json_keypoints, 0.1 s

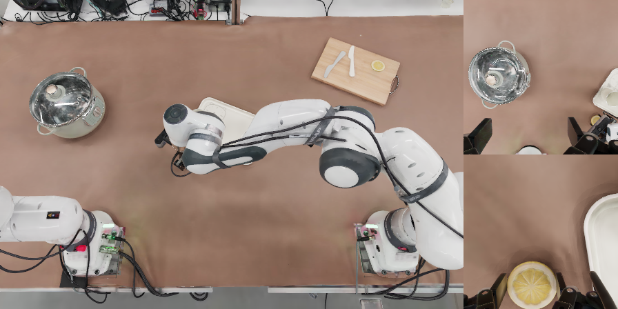R 267 182 19, -5 1 -100, 83 -55 -5, 59. L 525 505 513, -5 4 -100, 9 -99 -4, 85. Camera -87 11 1048, 35 1 -94, 0 -100 -1
{"right": {"points": [273.4, 180.4, 138.6, 234.1, 204.0, 20.8, 300.1, 160.2, 16.7]}, "left": {"points": [530.4, 500.4, 632.7, 529.5, 452.9, 510.8, 519.8, 557.0, 515.2]}}

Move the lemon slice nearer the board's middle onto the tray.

{"right": {"points": [270.4, 184.6, 132.6, 253.8, 194.8, 12.5, 287.1, 173.5, 12.6]}}
